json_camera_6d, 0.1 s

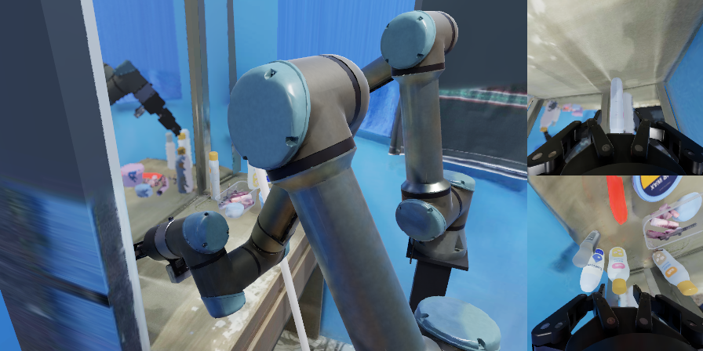R -25 -121 1404, -33 56 76, -82 23 -53, 60. L -301 171 901, -67 23 71, -64 31 -70, 67. Camera 645, 0 -91 -41
{"right": {"position": [-0.025, -0.121, 1.404], "rotation": [0.473, 0.794, -0.381, -0.816, 0.232, -0.529], "gripper": 0.060}, "left": {"position": [-0.301, 0.171, 0.901], "rotation": [0.385, 0.921, 0.061, -0.637, 0.313, -0.704], "gripper": 0.067}}

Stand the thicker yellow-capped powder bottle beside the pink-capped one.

{"right": {"position": [-0.030, -0.114, 1.413], "rotation": [0.473, 0.794, -0.382, -0.816, 0.232, -0.529], "gripper": 0.060}, "left": {"position": [-0.301, 0.171, 0.901], "rotation": [0.383, 0.922, 0.062, -0.637, 0.312, -0.704], "gripper": 0.067}}
